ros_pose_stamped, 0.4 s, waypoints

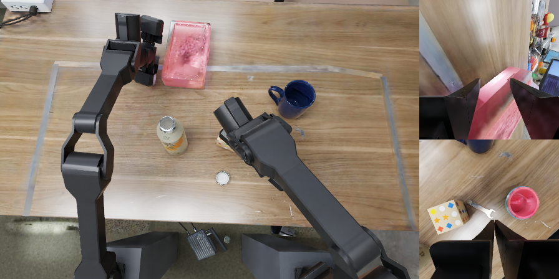R 303 -115 113, 20 -22 -96, -67 -74 3, 1. L 643 171 43, 66 -22 -72, 68 -22 70, 43. Camera 150 2 753, 28 1 -96, 2 -100 0
right_pose: {position: {x: 0.3034, y: -0.1146, z: 0.1128}, orientation: {x: 0.923, y: -0.354, z: 0.132, w: 0.066}}
right_gripper: {position: 0.0010}
left_pose: {position: {x: 0.6433, y: 0.1712, z: 0.0431}, orientation: {x: 0.750, y: 0.544, z: 0.221, w: 0.304}}
left_gripper: {position: 0.0434}

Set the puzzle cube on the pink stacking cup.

right_pose: {position: {x: 0.3293, y: -0.0848, z: 0.1032}, orientation: {x: 0.954, y: -0.276, z: 0.109, w: 0.049}}
right_gripper: {position: 0.0565}
left_gripper: {position: 0.0431}
